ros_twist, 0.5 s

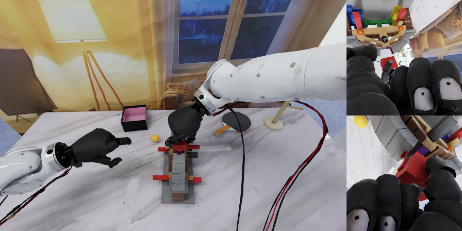R 472 -23 208, -1 -1 -100, -1 -100 1, 39, tips -62 -104 192, -50 -155 204, -50 -116 104, -25 -109 113, -14 -106 107. L 438 164 203, 10 -72 -68, 65 -47 59, 47, tips -30 109 212, -16 159 215, -23 116 122, -2 109 119, 11 106 112. Camera 164 -9 619, 72 1 -69, 0 -100 -2

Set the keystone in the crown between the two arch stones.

right_twist: {linear: {x: 0.001, y: 0.003, z: -0.004}, angular: {x: 0.00, y: 0.00, z: 0.02}}
right_gripper: {position: 0.000}
right_thumb: {thumb_x: 0.000, thumb_y: 0.000, thumb_z: 0.000}
right_index: {index_x: 0.000, index_y: 0.000, index_z: 0.000}
right_middle: {middle_x: 0.000, middle_y: 0.000, middle_z: 0.000}
right_ring: {ring_x: 0.000, ring_y: 0.000, ring_z: 0.000}
right_little: {little_x: 0.000, little_y: 0.000, little_z: 0.000}
left_twist: {linear: {x: 0.000, y: 0.000, z: 0.000}, angular: {x: 0.00, y: 0.00, z: 0.00}}
left_gripper: {position: 0.050}
left_thumb: {thumb_x: 0.000, thumb_y: 0.000, thumb_z: 0.000}
left_index: {index_x: 0.000, index_y: 0.000, index_z: 0.000}
left_middle: {middle_x: 0.000, middle_y: 0.000, middle_z: 0.000}
left_ring: {ring_x: 0.000, ring_y: 0.000, ring_z: 0.000}
left_little: {little_x: 0.000, little_y: 0.000, little_z: 0.000}
